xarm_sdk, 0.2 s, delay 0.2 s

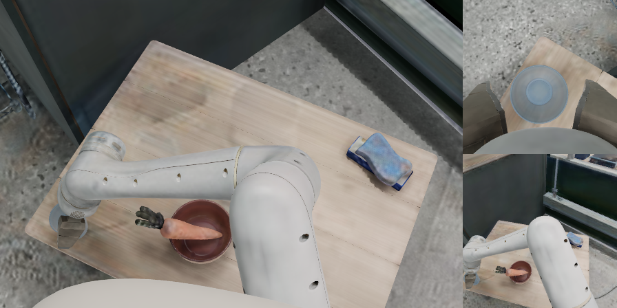R 463 403 76, -10 43 -90, 97 23 0, 97. Camera 105 -13 1272, 42 6 -90, 13 -99 0
arm.set_servo_cartesian([463.3, 403.0, 75.8, 179.8, -26.4, 103.2])
arm.set_gripper_position(644)

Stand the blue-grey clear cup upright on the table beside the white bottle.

arm.set_servo_cartesian([462.6, 402.7, 67.5, 179.9, -26.3, 103.1])
arm.set_gripper_position(651)
